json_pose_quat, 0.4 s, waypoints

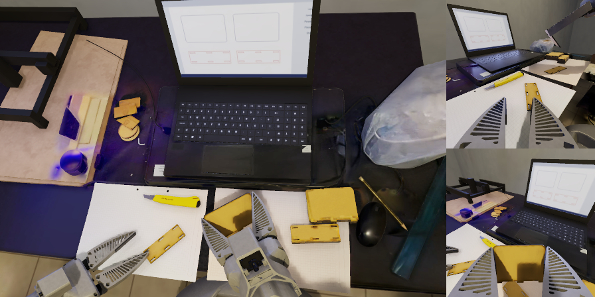R 532 14 149, 70 47 -53, 57 -82 2, 98. L 456 242 20, 69 -64 -33, -69 -72 -5, 50. Camera 377 -95 812, 39 20 -90, 15 -98 -15
{"right": {"position": [0.532, 0.014, 0.149], "rotation": [0.135, -0.835, -0.264, -0.464], "gripper": 0.098}, "left": {"position": [0.456, 0.242, 0.020], "rotation": [0.196, 0.751, -0.317, 0.545], "gripper": 0.050}}

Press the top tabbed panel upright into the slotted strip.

{"right": {"position": [0.519, 0.054, 0.130], "rotation": [0.167, -0.793, -0.272, -0.518], "gripper": 0.094}, "left": {"position": [0.453, 0.242, 0.016], "rotation": [0.197, 0.753, -0.318, 0.541]}}
